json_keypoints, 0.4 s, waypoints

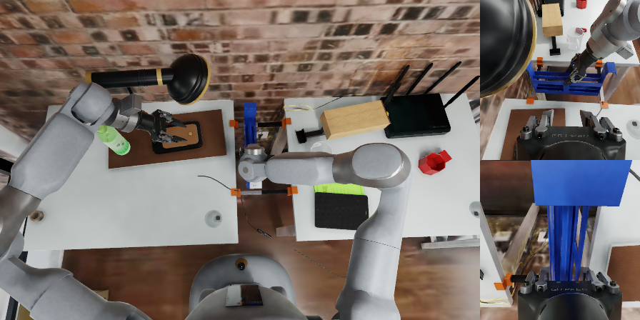R 563 -55 66, 51 0 -86, 1 100 0, 46. L 547 168 282, 6 -64 -76, -100 -6 -3, 45. Camera 168 5 1148, 31 -1 -95, -4 -100 0
{"right": {"points": [502.7, -54.3, 170.0, 563.1, -87.7, 66.5, 563.5, -21.7, 66.4]}, "left": {"points": [539.8, 244.7, 373.9, 514.7, 165.9, 281.0, 579.7, 169.6, 283.2]}}

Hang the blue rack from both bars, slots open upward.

{"right": {"points": [501.6, -55.5, 58.1, 561.5, -66.2, -45.9, 561.5, -46.2, -46.0]}, "left": {"points": [539.9, 244.9, 374.0, 514.6, 166.0, 281.1, 580.2, 169.7, 283.4]}}
